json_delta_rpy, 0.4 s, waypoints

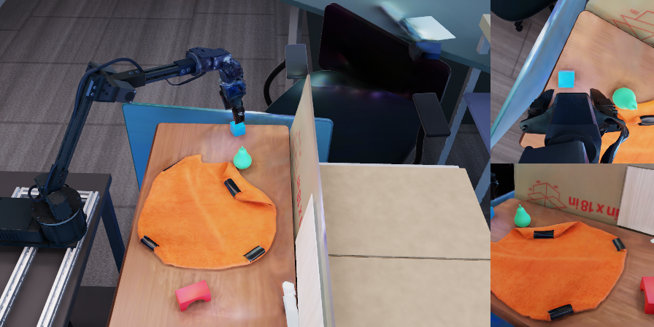R 341 292 78, 15 9 -98, 46 -89 -1, 51. Camera 415 -656 838, -3 71 -70, 100 5 0

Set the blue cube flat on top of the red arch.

{"arm": {"position": {"x": 6.6, "y": 15.4, "z": -57.1}, "rotation": {"roll": 0.0, "pitch": -0.2, "yaw": -1.4}, "grip": 1.00}}
